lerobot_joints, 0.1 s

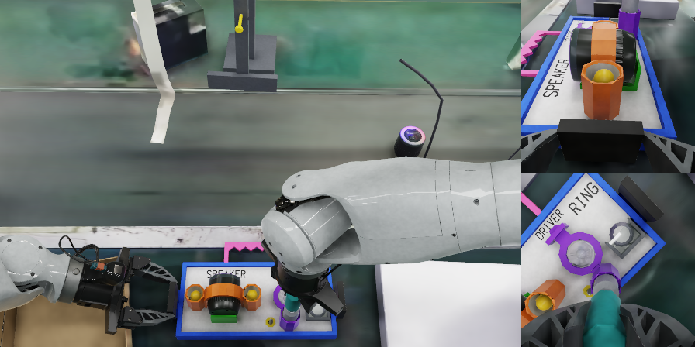R joints 39 -60 -33 -126 -139 -33 -60, 270 -53 135, 1 -1 -100, -74 -68 0, 24. L joints 146 30 -96 -102 -65 -36 -39, 304 165 40, 0 -87 -50, -100 0 0, 56. Camera 0 11 855, 58 -1 -81, 0 -100 1
{"right_j1.pos": 38.9, "right_j2.pos": -59.5, "right_j3.pos": -32.7, "right_j4.pos": -126.0, "right_j5.pos": -139.5, "right_j6.pos": -32.9, "right_j7.pos": -60.4, "right_grip.pos": 30, "left_j1.pos": 146.3, "left_j2.pos": 30.2, "left_j3.pos": -96.3, "left_j4.pos": -102.1, "left_j5.pos": -65.2, "left_j6.pos": -36.1, "left_j7.pos": -39.3, "left_grip.pos": 71}

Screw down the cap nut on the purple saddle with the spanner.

{"right_j1.pos": 36.2, "right_j2.pos": -58.5, "right_j3.pos": -31.0, "right_j4.pos": -126.4, "right_j5.pos": -130.5, "right_j6.pos": -48.7, "right_j7.pos": -54.5, "right_grip.pos": 26, "left_j1.pos": 146.3, "left_j2.pos": 30.2, "left_j3.pos": -96.3, "left_j4.pos": -102.1, "left_j5.pos": -65.2, "left_j6.pos": -36.1, "left_j7.pos": -39.3, "left_grip.pos": 18}
